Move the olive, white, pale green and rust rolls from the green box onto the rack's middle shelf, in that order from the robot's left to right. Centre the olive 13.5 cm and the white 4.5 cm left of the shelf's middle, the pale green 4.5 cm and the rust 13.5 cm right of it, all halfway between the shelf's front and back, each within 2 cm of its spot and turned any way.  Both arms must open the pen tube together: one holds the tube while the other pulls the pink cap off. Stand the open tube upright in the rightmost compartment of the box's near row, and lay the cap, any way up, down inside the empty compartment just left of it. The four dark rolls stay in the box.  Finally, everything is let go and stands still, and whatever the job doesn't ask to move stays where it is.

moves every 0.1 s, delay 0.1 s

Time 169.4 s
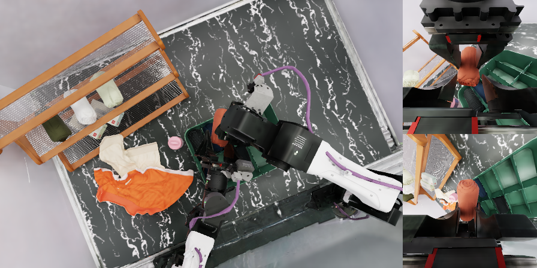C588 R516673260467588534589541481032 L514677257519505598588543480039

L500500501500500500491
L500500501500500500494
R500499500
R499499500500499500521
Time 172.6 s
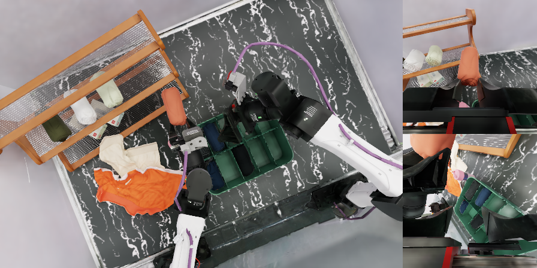C588 R514681261419558489536562569075 L482670272467504594594511533033

R474490506515474524500 L467510511496484491500
R475491505515474524500 L468512512496485492500
R477491504516474525500 L471513513496487493500
R478491504516475525500 L472514514496489494500
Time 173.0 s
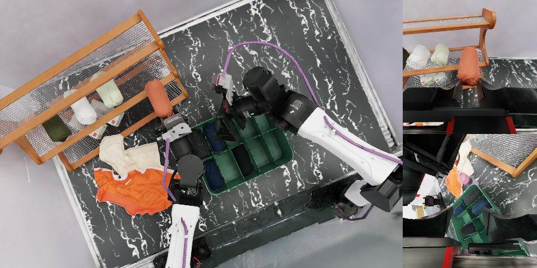C588 R509683262415548479513558580075 L474669277457506590590505543033

R481492503516475526500 L474513515496491495500
R482492503516476526500 L475512516496492496500
R484493503516476526500 L477513518496493497500
R486493503516476526500 L479513519496495497500
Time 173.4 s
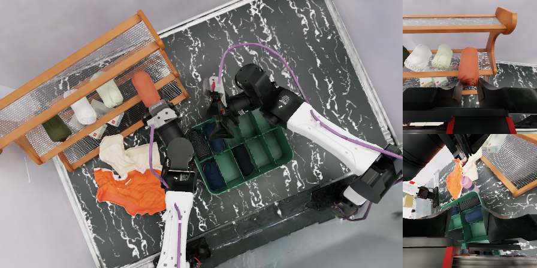C588 R503687263413535466485546587075 L465671284449509586586501551033

R488495501516477527500 L481514520496497498500
R490496500516477527500 L482515520496498498500
R490499497516478527500 L484514521497499499500
R490504494516478527500 L487513521497500499500
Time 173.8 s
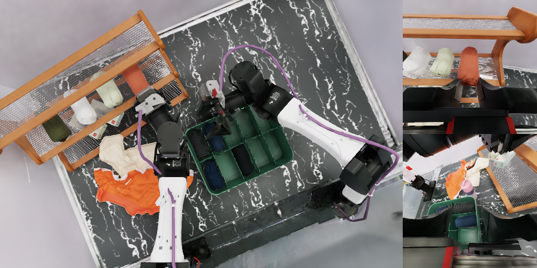C588 R500688263413524456464531588075 L459672291446510584584501554033

R488508491514481523500 L490512517497501499500
R488510489511483519500 L493510512497501499500
R489510486508486515500 L496508507497501499500
R491507487506488512500 L498508504497500499500
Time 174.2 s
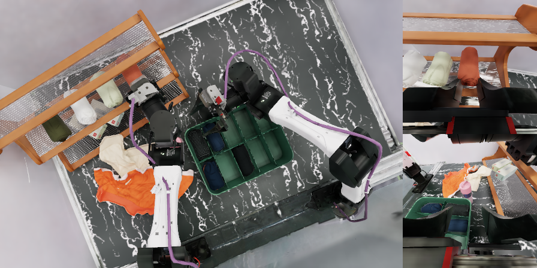C588 R496692264416515448449511586075 L456674296446510584584500554033

R491505485504490509500 L499508503497500499500
R493504485502491506500 L499509502496500500500
R494505487501492504500 L499509501496500499500
R495507488500493503500 L499509500496500499500
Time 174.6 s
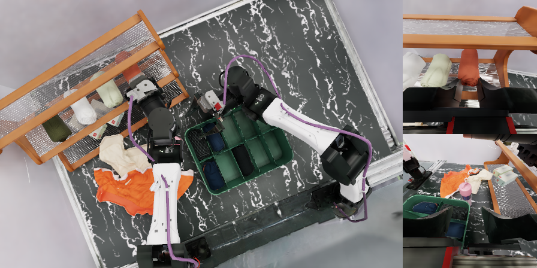C588 R493694261418512445444503583075 L455674298447510584584500554033

R495507489499494503500 L499509500497500499500
R494505489500494503500 L499508500
R496502490499495502500 L499509500
R499502490498495501500 L499508500
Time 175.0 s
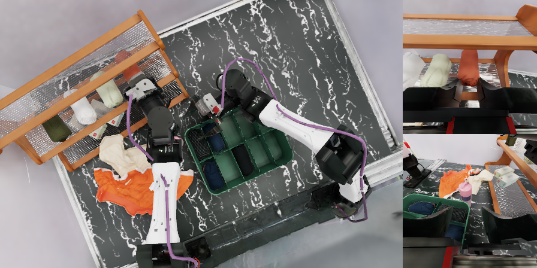C588 R492696260418511444443501582075 L455674298447510584585500553033

R500501492498495500500 L499507499
R501502493497496500500 L500506499
R501503493497496499500 L500506499
R501503493497496499500 L500506499
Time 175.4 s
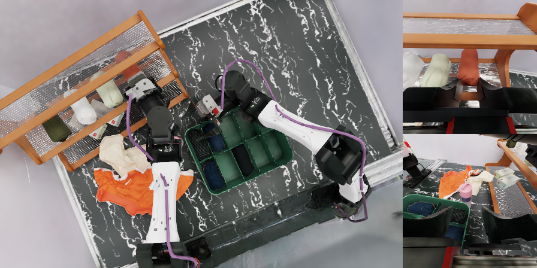C588 R491696260418511443443499582075 L455675298447511584585500553033

R501503493497496499500 L500505499
R501502494498497499500 L500504499
R501499496
R500497499
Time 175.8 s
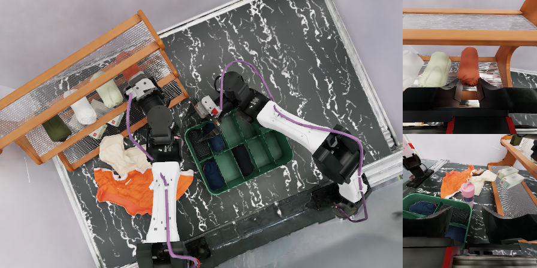C588 R491697258420510441440502580075 L455676298447513584585501553033

R500497501
R500497501
R500497502
R500498502
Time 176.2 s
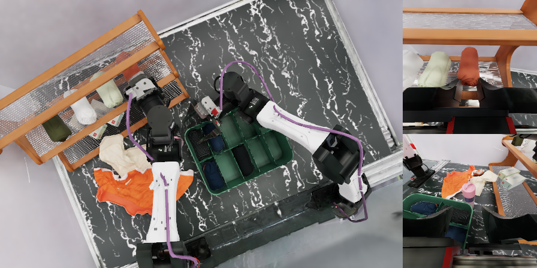C588 R492697258421510440440503580075 L455676298447513584585501553033

R500498502
R500498501
R500498501
R500498501
R500498501
R500498501 L500503500
L500507499
L499510499
L499512499
